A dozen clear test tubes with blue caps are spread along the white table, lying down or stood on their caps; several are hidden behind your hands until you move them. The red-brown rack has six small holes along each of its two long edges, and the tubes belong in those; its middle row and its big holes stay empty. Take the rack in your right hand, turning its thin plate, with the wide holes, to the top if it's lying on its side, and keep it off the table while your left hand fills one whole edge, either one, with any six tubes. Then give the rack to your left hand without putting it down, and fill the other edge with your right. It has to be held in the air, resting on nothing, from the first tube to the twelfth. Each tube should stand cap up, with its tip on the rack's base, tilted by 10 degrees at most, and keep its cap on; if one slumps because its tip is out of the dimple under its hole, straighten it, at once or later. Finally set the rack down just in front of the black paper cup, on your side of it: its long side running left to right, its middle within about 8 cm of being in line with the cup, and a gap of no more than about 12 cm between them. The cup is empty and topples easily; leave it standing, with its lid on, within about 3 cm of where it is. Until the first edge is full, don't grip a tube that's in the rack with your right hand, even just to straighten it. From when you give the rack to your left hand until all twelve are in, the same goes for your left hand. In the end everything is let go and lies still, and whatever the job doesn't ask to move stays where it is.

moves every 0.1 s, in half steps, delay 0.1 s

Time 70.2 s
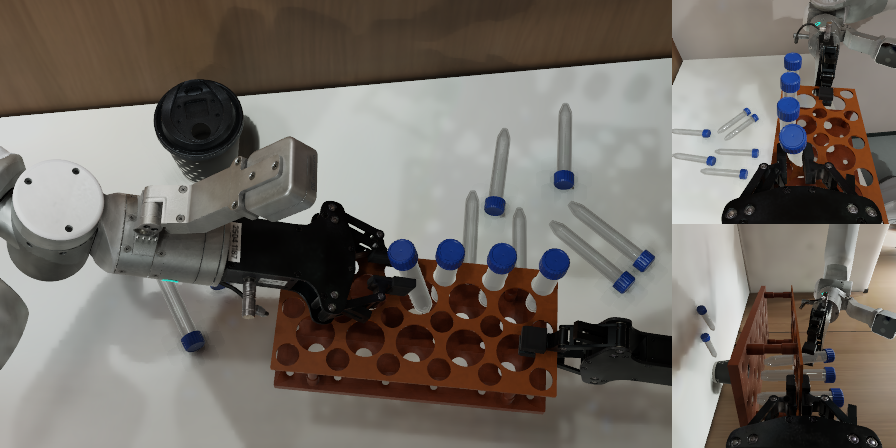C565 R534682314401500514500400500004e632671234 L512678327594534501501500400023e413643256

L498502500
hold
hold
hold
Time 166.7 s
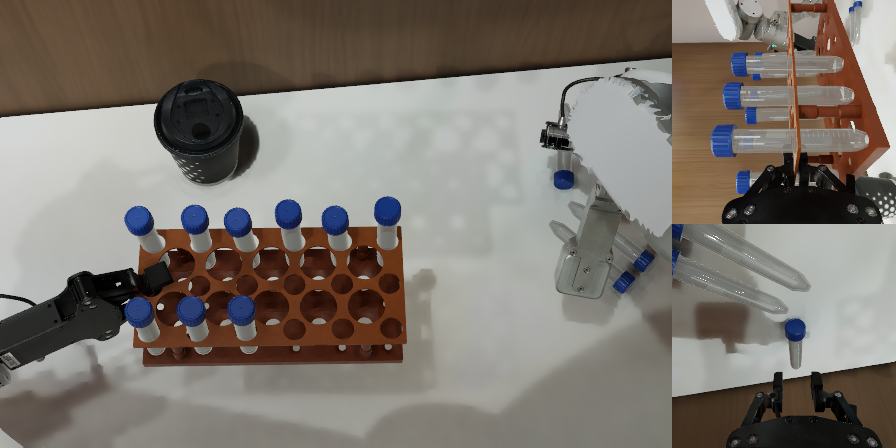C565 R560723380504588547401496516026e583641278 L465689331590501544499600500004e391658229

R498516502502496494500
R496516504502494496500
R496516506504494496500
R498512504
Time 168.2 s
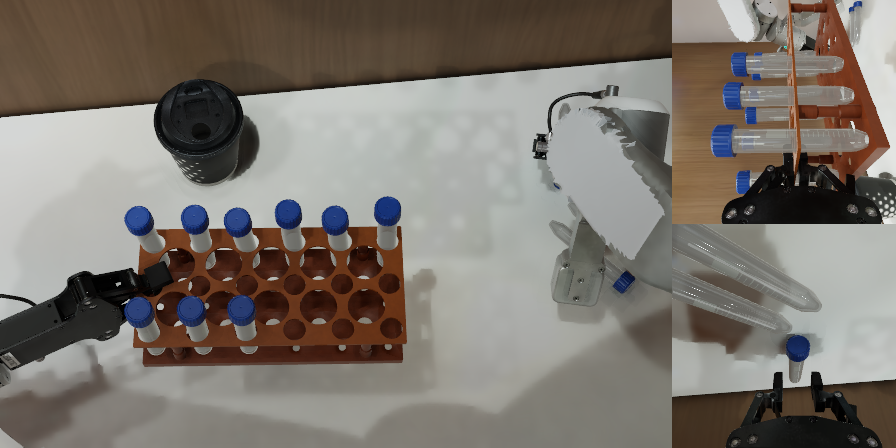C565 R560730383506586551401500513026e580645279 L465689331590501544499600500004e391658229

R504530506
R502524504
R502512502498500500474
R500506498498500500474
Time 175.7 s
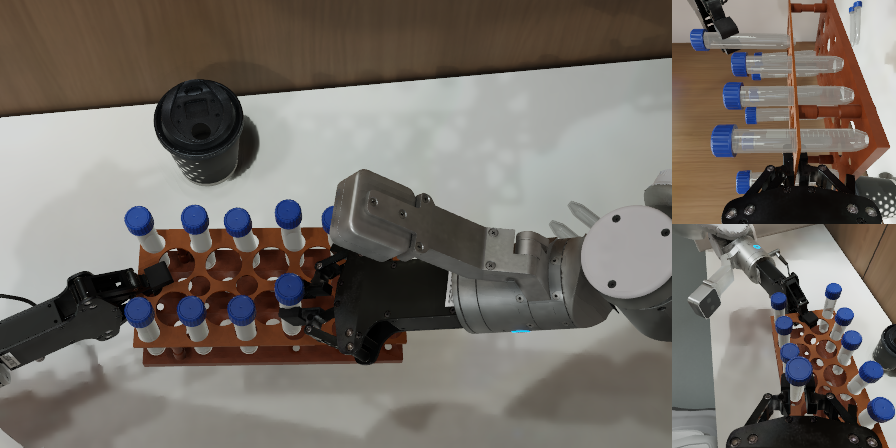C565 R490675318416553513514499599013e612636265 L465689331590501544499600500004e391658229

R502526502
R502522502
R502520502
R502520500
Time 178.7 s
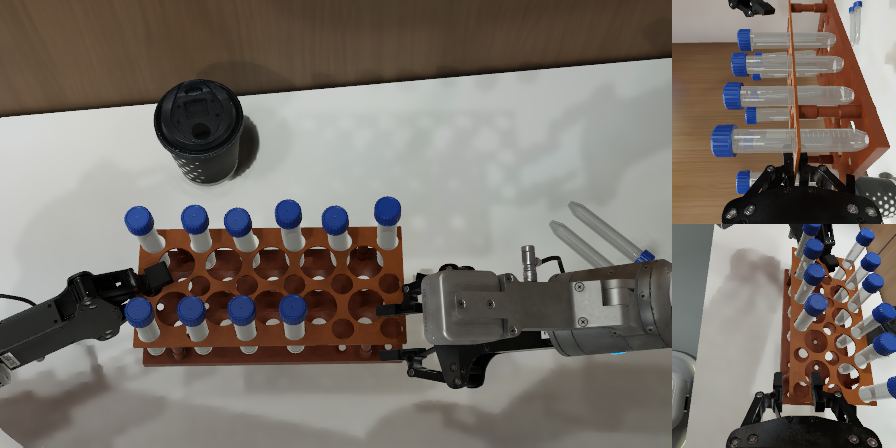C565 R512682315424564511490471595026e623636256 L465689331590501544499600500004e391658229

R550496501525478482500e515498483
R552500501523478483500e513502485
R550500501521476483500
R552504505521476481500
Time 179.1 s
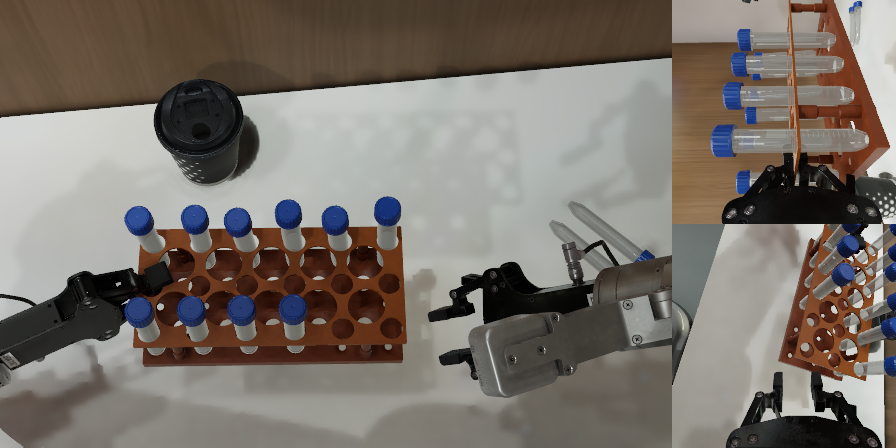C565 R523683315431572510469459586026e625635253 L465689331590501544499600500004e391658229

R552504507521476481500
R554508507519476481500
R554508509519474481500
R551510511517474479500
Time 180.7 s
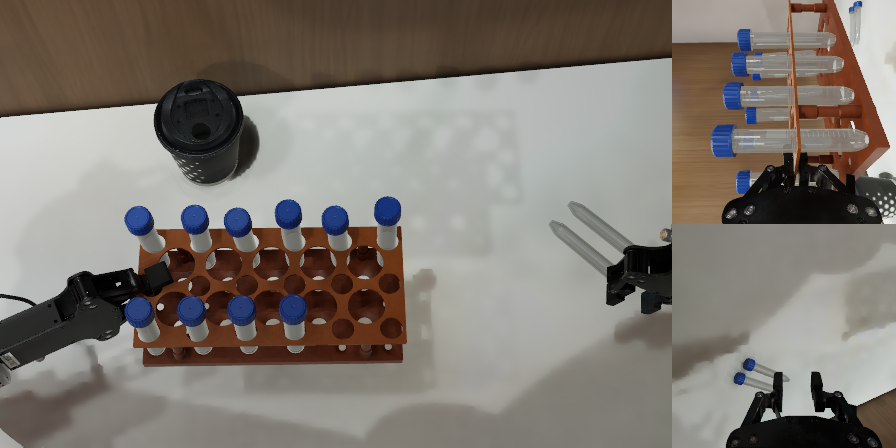C565 R562699330472596506405471509026e619630258 L465689331590501544499600500004e391658229

R522538535507466486500e468514532
R516538537507466488500e446454529
R514540537505466488500
R525536542507458484500e407430538
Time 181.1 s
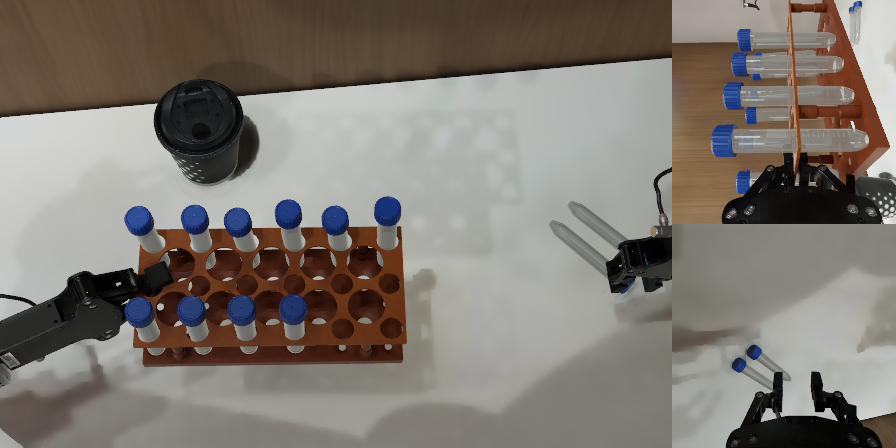C565 R564708337477597505404478485026e611628265 L465689331590501544499600500004e391658229

R533540548507452480500e417474541
R531548546505446480500e429512542
R521554543503444482500e433534542
R515546523499460488500e454532531
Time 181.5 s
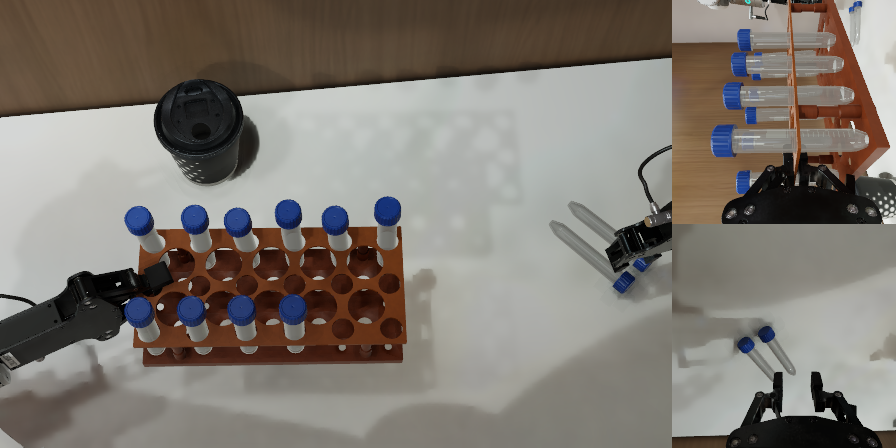C565 R568713346483598506409487460026e600625270 L465689331590501544499600500004e391658229

R507546516499464492500e460532526
R501540516500472494500
R497532514502478496500
R497518508502488498500
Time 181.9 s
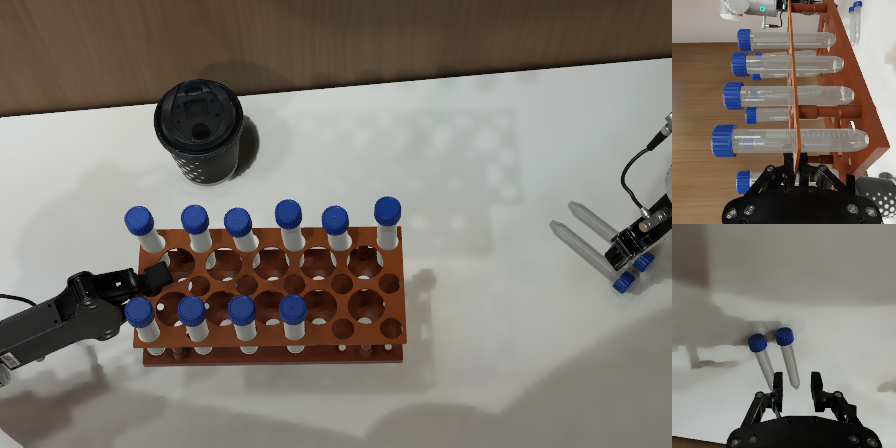C565 R569721350487599504420492441026e594631274 L465689331590501544499600500004e391658229

R500516504500490498500
R498516504500486500500e500524504
R496518502500488500500e504528502
R492518499500492502500
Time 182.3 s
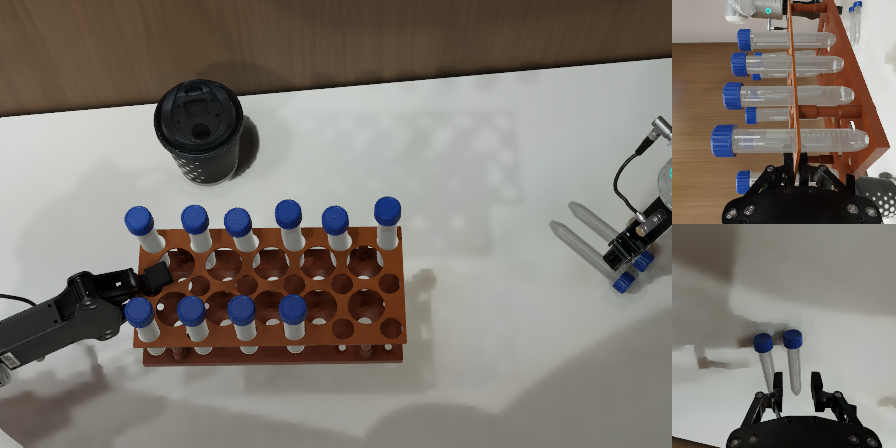C565 R569724351488599504424493435026e592633275 L465689331590501544499600500004e391658229

R496516502500490500500
R496514502500488500500
R498514502500490500500
R498508500e504512500
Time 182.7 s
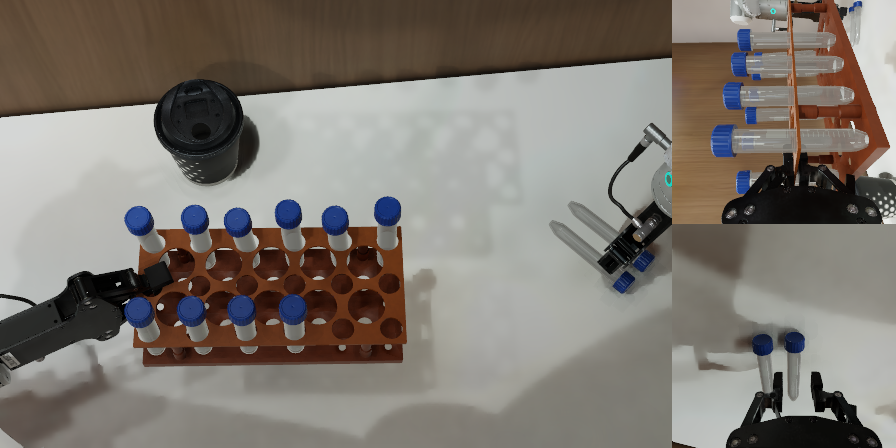C565 R568727351487599503429493430026e591636276 L465689331590501544499600500004e391658229

R498504498e506510498
R494502498
R498502498
hold
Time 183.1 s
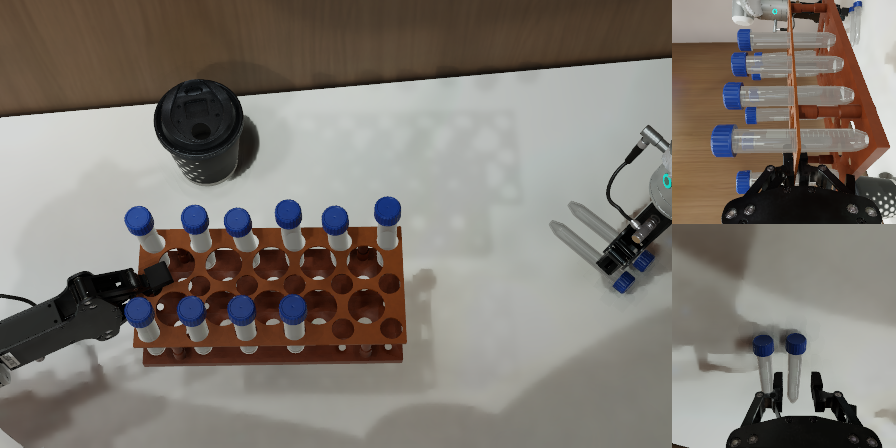C565 R568728351487599503430493429026e591638276 L465689331590501544499600500004e391658229

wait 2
R496514500500504500500
R494528502500506500500
R494534500
R496534500500504500500
R496528502
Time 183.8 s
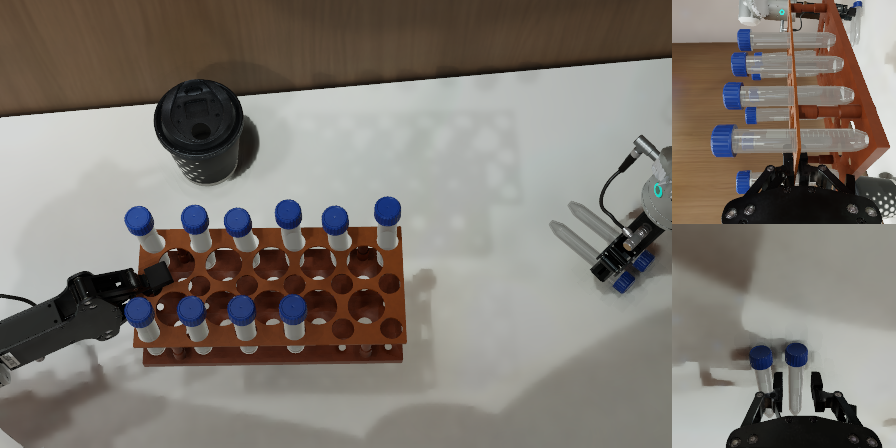C565 R568734352487599504428493431026e590641277 L465689331590501544499600500004e391658229

R494524500
R496512502500500500474
R496504500500500500474
R498500502500500502486
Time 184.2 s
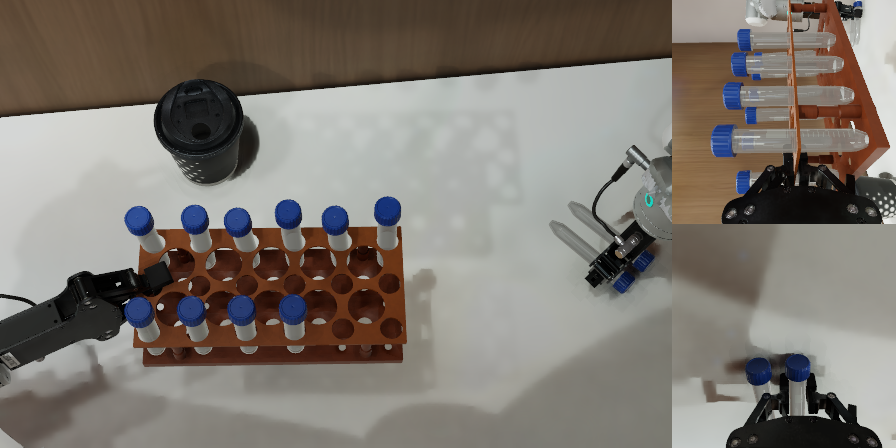C565 R568737351488599504427493432014e590644277 L465689331590501544499600500004e391658229

R498498500500500502488
R500500500500500500488
R500500500500500500488
R500484502
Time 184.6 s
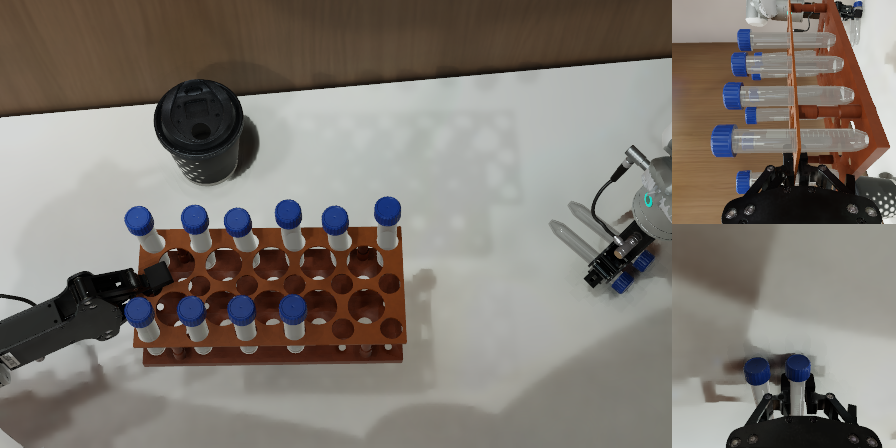C565 R567737351487599503427493432013e590643277 L465689331590501544499600500004e391658229

R500470502
R500448502
R502434502
R502454504
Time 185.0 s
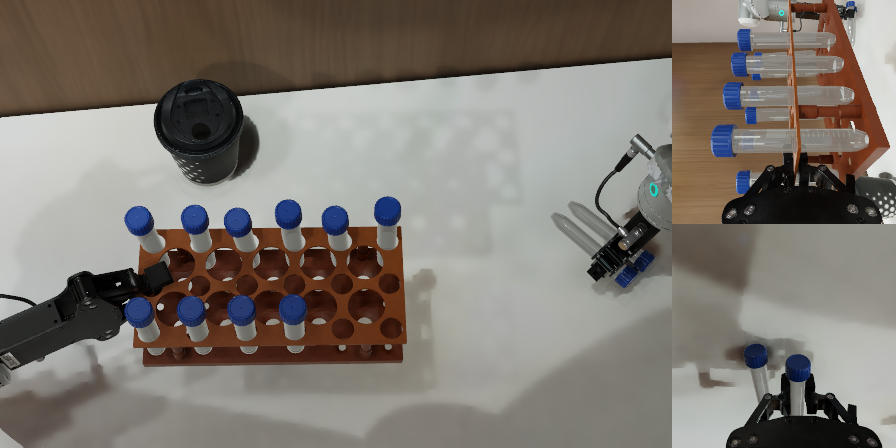C565 R567730351487599503427492432013e590640276 L465689331590501544499600500004e391658229

R504484504
R504500498
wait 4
R479472489
R457444475
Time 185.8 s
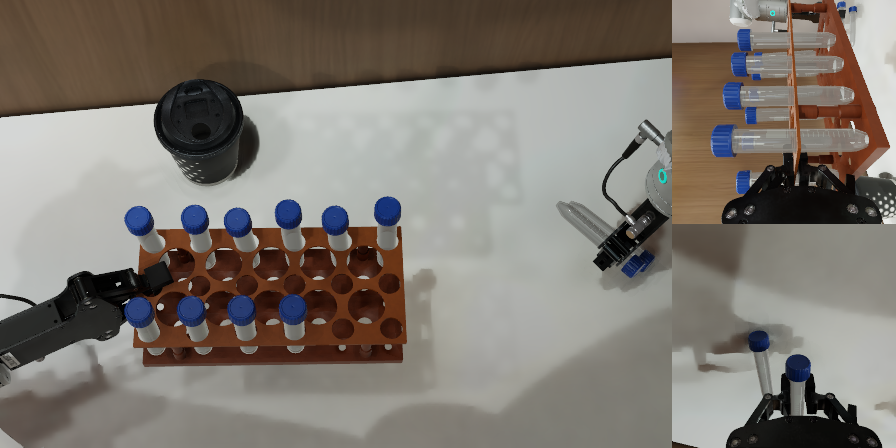C565 R567726351487599503427493432013e592636276 L465689331590501544499600500004e391658229

R432426468502500504490
R426428461502504504490
R436442466501516510490
R452454475501528516490e511448481
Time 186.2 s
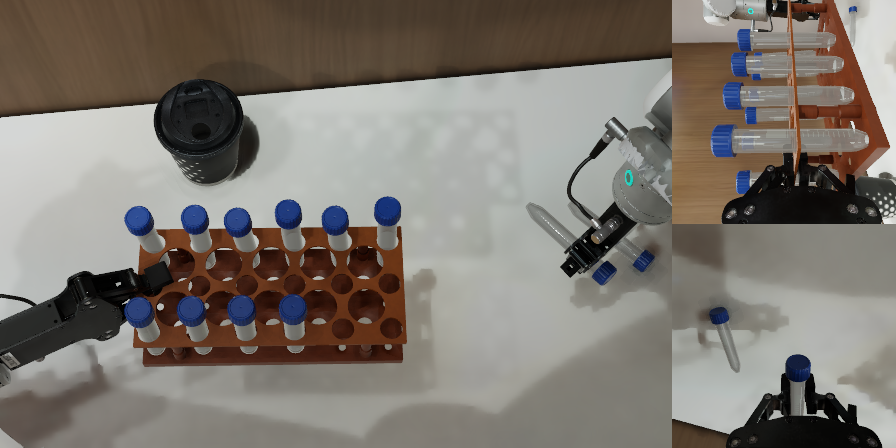C565 R555713344486599504424492435013e596629273 L465689331590501544499600500004e391658229

R467460478497534518490e515454481
R465458478495536520490
R465460480493532522490
R465462480491528521490
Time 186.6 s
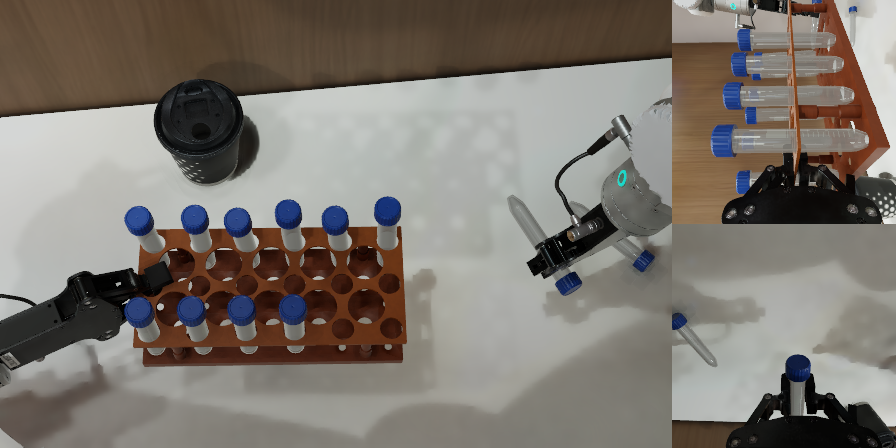C565 R545704339472596506412477458013e599620269 L465689331590501544499600500004e391658229

R469464482489528521490
R469464482488526523490
R471466484486526523490
R473466484485524523490e523504489
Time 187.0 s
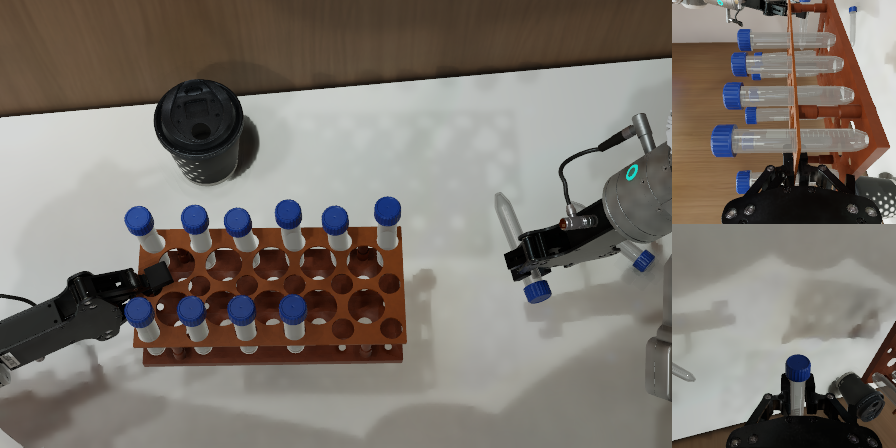C565 R538697334456590504412458479013e602616266 L465689331590501544499600500004e391658229

R473466484483522523490e527514492
R467468482480522527490
R469472482478522525490
R475470484479522523490
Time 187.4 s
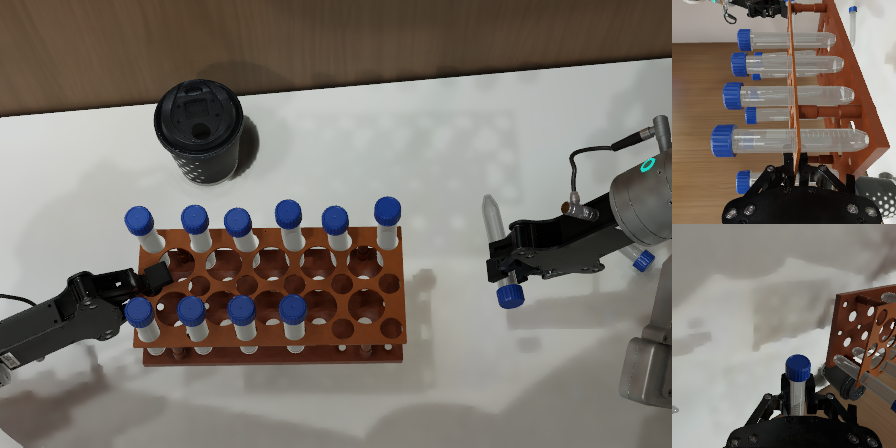C565 R531690330441581500419441500013e606617264 L465689331590501544499600500004e391658229

R477470486479520523490e524522496
R477472486477520523490e530532496
R473474486474520524490
R473474486475518522490
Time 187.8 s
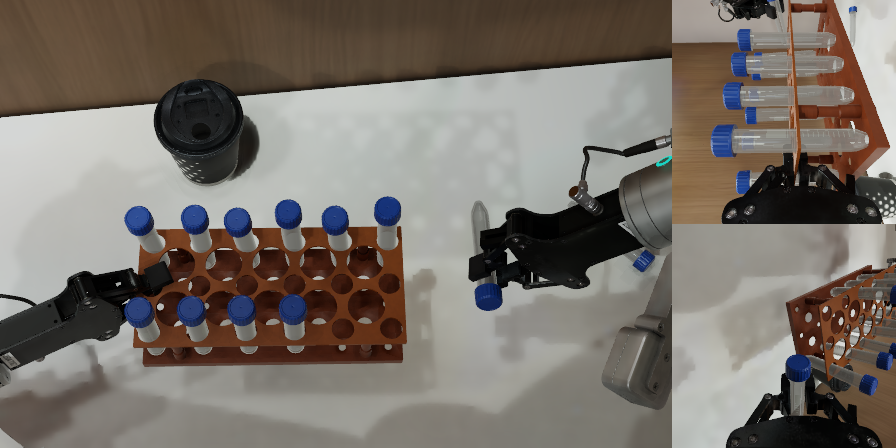C565 R527684328430571497430432520013e609619263 L465689331590501544499600500004e391658229

R477476486473518520490
R477476486473518520490e524532496
R479476489473518518490e530538494
R475476486473518522490
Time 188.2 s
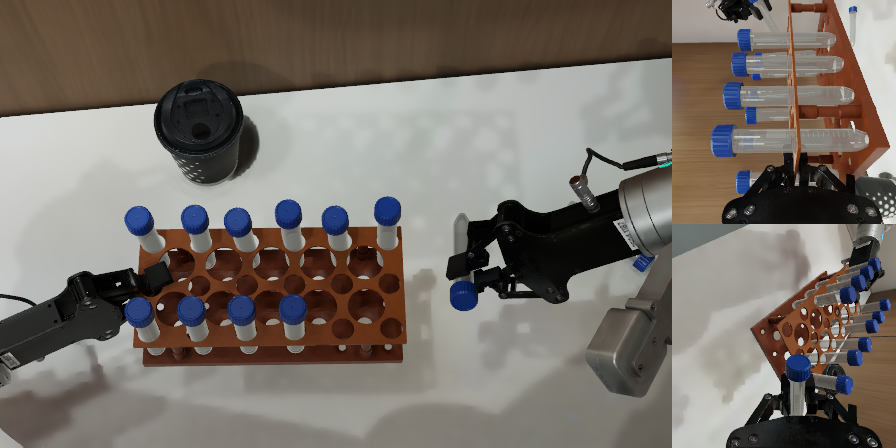C565 R522678325420559494444428542013e612622262 L465689331590501544499600500004e391658229

R475478486473518520490
R477478486471518520490
R479480487469516518490
R479482489469516516490
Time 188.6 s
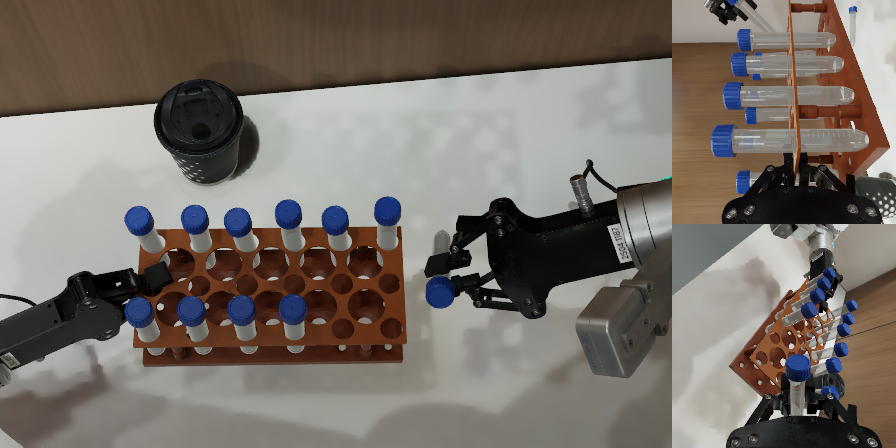C565 R517673323411545495462432563013e615625260 L465689331590501544499600500004e391658229

R477482488469518516490
R477482488469518516490
R477482488469516516490
R477482490469516516490e514520493
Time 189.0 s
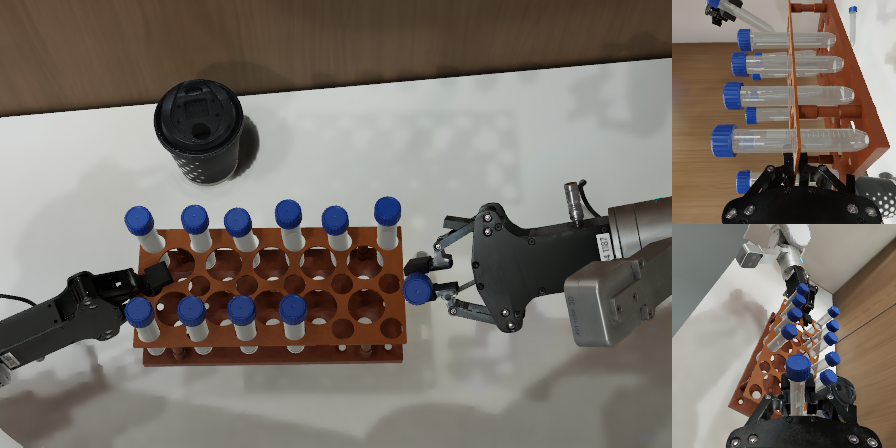C565 R512668321406533498478445581013e617627259 L465689331590501544499600500004e391658229

R477486490469518516490e517520491
R477486490469518516490
R475490490467516514490
R474492492467516512490
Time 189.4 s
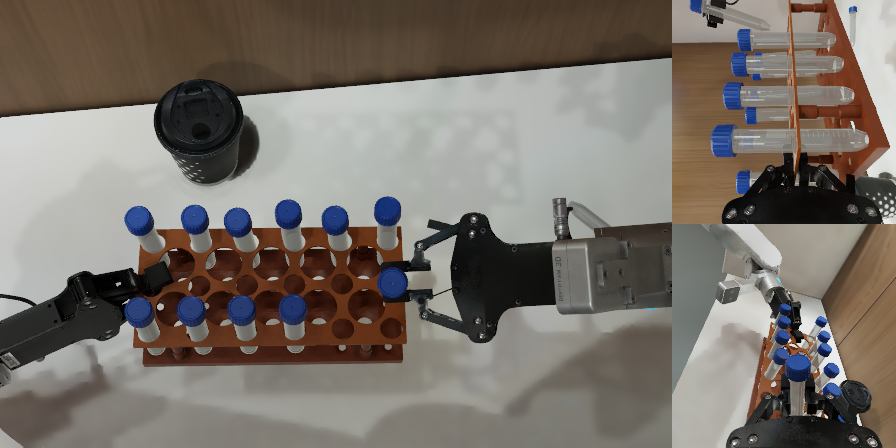C565 R507665319403523504495464593013e620629257 L465689331590501544499600500004e391658229

R484498495482510507490
R486500497484508505490
R484502499478510507490
R482502497480510507490
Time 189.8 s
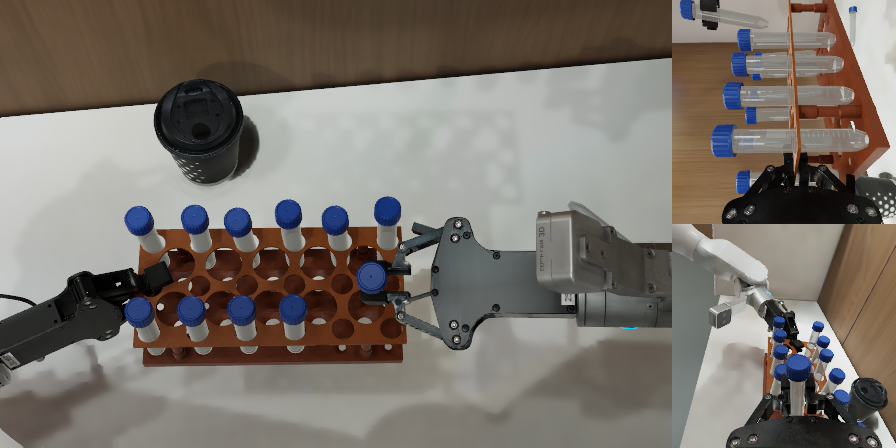C565 R503664319402517509506481598013e621630257 L465689331590501544499600500004e391658229

R490504497488506505490
R492504499488506503490e504514500
R490508501484508505490
R486508499482508507490
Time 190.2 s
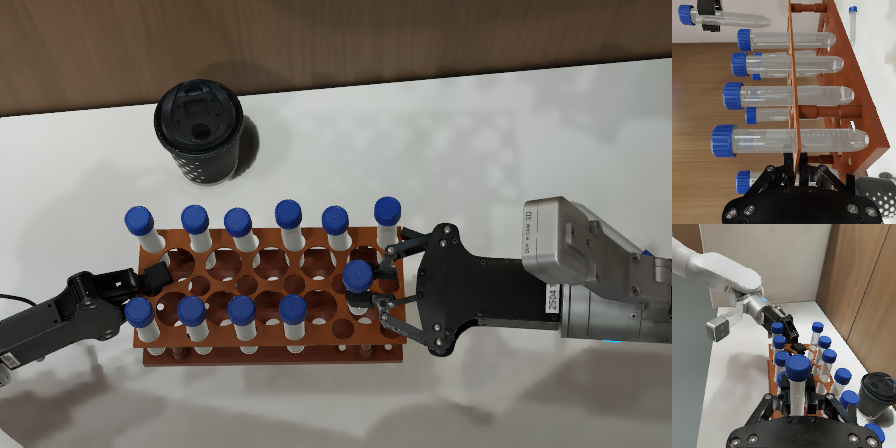C565 R501664319402516512511490599013e621631257 L465689331590501544499600500004e391658229

R488510499484508505490
R492504499492504501490
R496504498
hold
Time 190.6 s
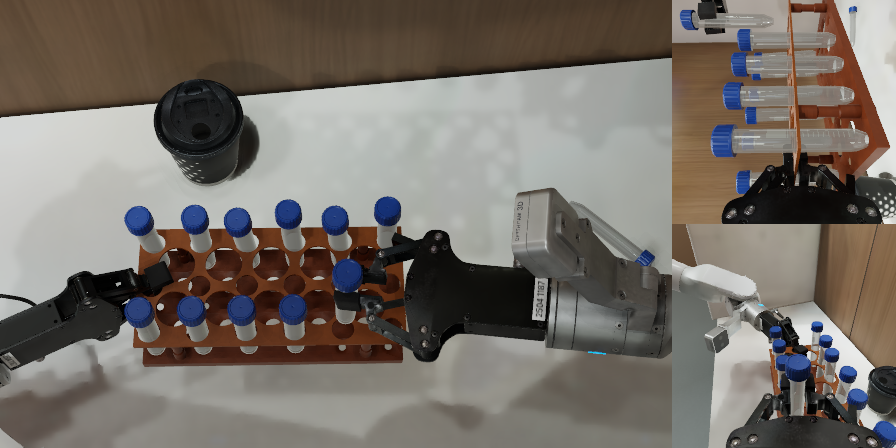C565 R500665319402514515515498599013e621633257 L465689331590501544499600500004e391658229

hold
R498510500
R496520500
R498534500
R500546500
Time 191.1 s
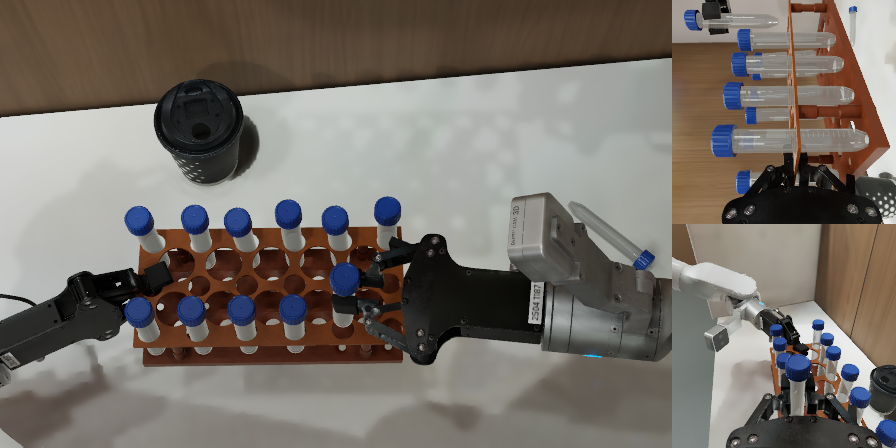C565 R499667318402514515515498599013e620634258 L465689331590501544499600500004e391658229

R500548502
R500540502
R500528500
R500524500
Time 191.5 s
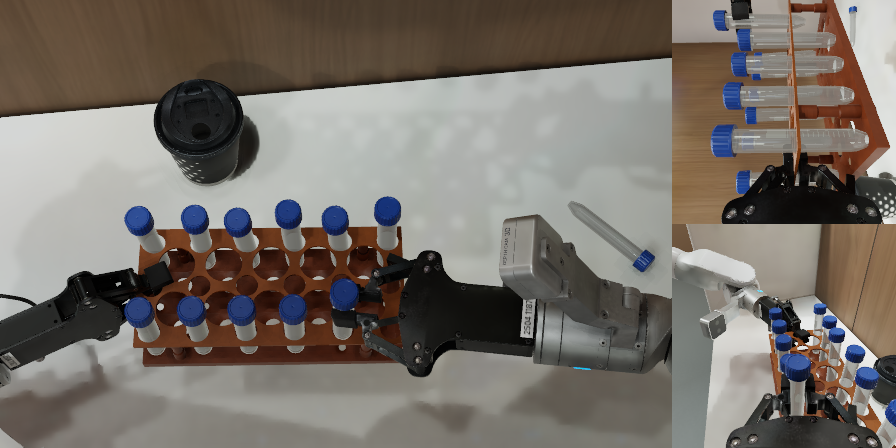C565 R499675318402514515515499599013e619636260 L465689331590501544499600500004e391658229

R500522500
R500520500
R500516500
R500516502
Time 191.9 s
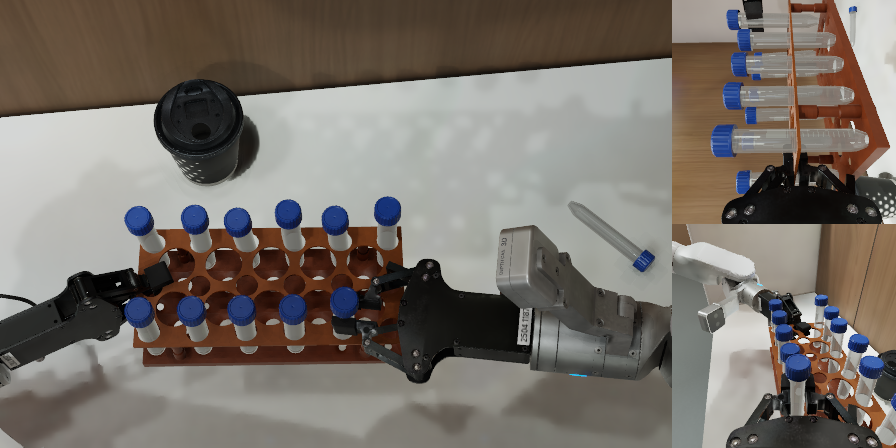C565 R499679318402514515515499599013e619638260 L465689331590501544499600500004e391658229

R500518502e500516502
R500520500e500518502
R502512500498502500514
R502504502498502500514
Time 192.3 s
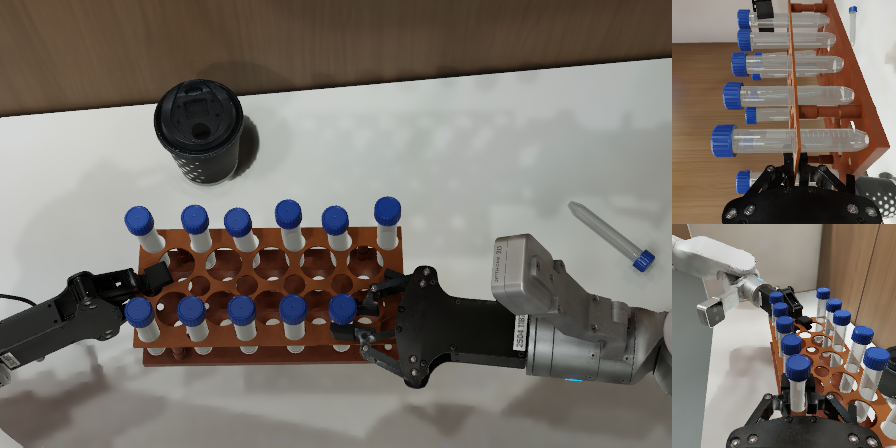C565 R499682318402514515515499599014e619640261 L465689331590501544499600500004e391658229

R500502502500500500512
hold
hold
hold
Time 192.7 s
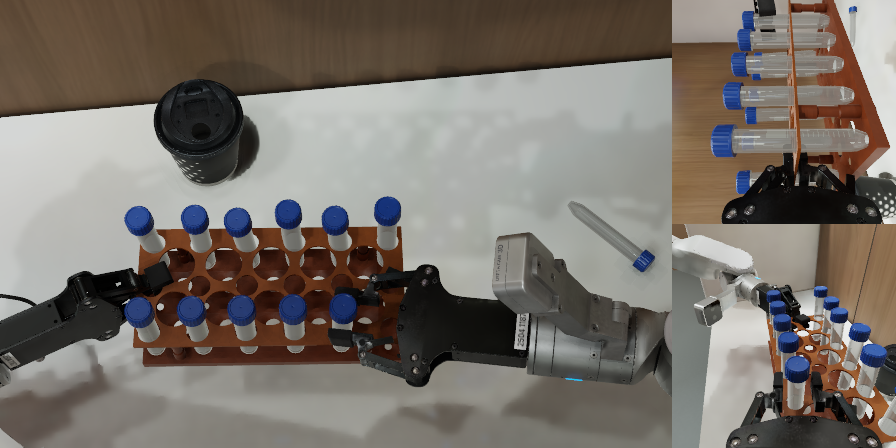C565 R499682319402514515515499599026e620640260 L465689331590501544499600500004e391658229

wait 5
R528500496
R555500491
R552496495514496497500
R536492496528488494500
R530494500533486492500
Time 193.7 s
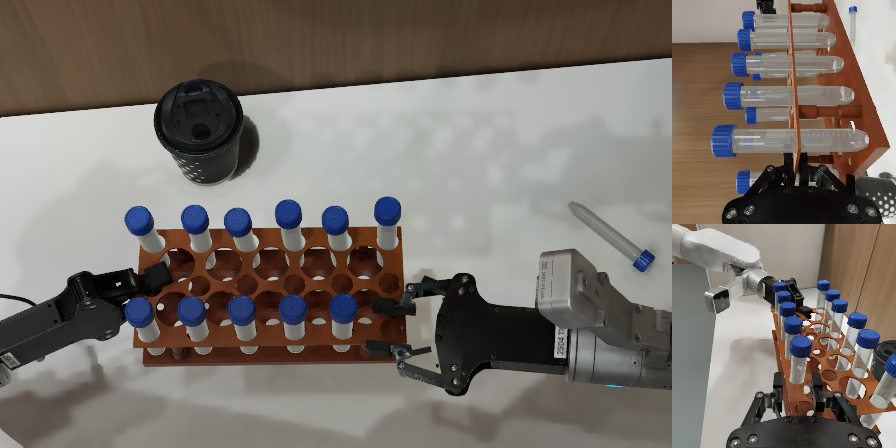C565 R507682317402515512511492599026e623640257 L465689331590501544499600500004e391658229

R532498504533488490500
R530500506533488490500
R530502508533488490500
R532506508533488488500e504506494
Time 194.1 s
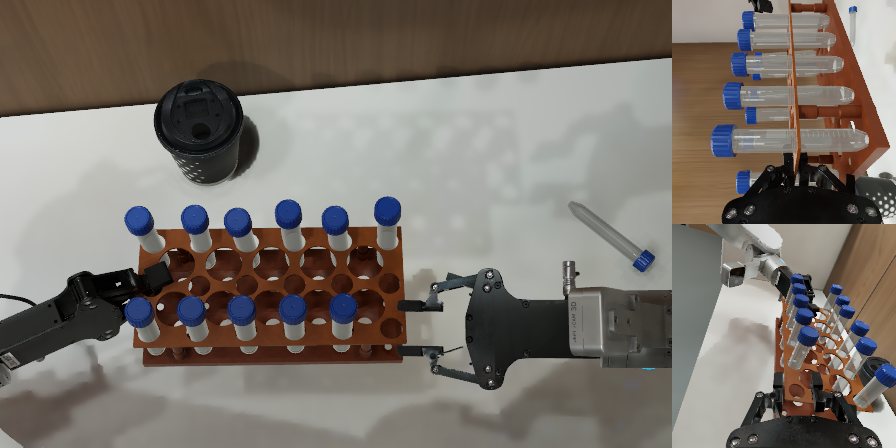C565 R513682316402519506499468595026e624639256 L465689331590501544499600500004e391658229

R531506510533488488500e504506496
R529508512531488488500
R527512512531486486500
R525510514533486486500
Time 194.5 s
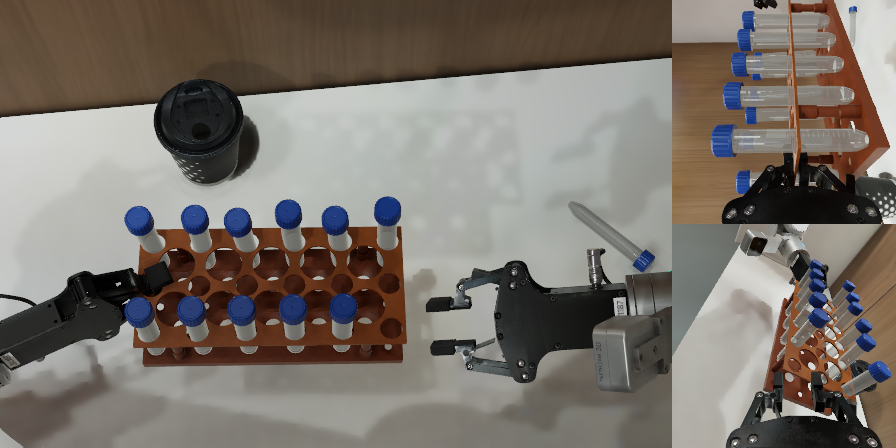C565 R519685318404529501484445582026e624639255 L465689331590501544499600500004e391658229

R527510516533488486500
R527510518531488486500
R525508518531488486500
R525508520531488484500
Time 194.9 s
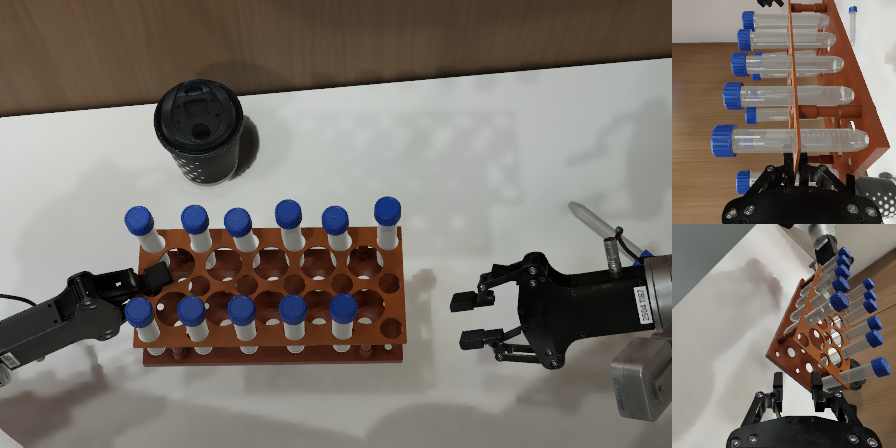C565 R524688320408538499471431567026e623638256 L465689331590501544499600500004e391658229

R527510520531488484500
R525510522531488484500
R525512520531488482500
R527510522529488482500e502508500
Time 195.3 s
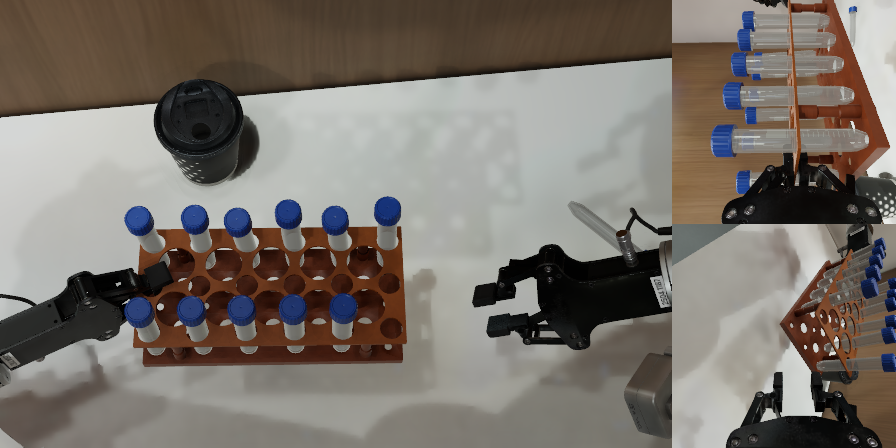C565 R531692324414552501454423544026e623637256 L465689331590501544499600500004e391658229

R527510522529488482500e502510500
R529514522527488480500
R529514522527488480500
R529512524527488480500
